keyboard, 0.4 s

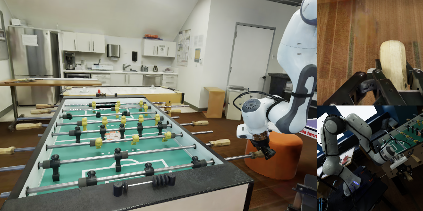R 546 433 836, 50 79 35, 34 19 -92, 35. Camera 500, 1 25 97, 100 -6 0

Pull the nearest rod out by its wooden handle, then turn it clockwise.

> d1 s1 k15 l5 x35
